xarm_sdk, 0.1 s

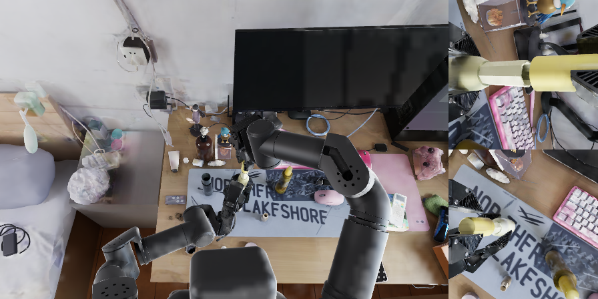R 498 -70 237, 1 -1 -100, -84 -55 0, 29. L 502 -74 91, 84 -33 -44, -37 -93 0, 43. Camera 38 7 1233, 46 0 -89, 1 -100 0
right.set_servo_cartesian([497.6, -70.1, 236.5, 180.0, -1.0, -56.7])
right.set_gripper_position(232)
left.set_servo_cartesian([502.0, -73.7, 90.7, 180.0, -64.2, -21.7])
left.set_gripper_position(341)

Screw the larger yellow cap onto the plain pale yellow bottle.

right.set_servo_cartesian([496.2, -70.0, 226.8, 179.9, -0.7, -56.9])
right.set_gripper_position(119)
left.set_servo_cartesian([501.9, -73.6, 90.4, 180.0, -64.1, -21.8])
left.set_gripper_position(301)
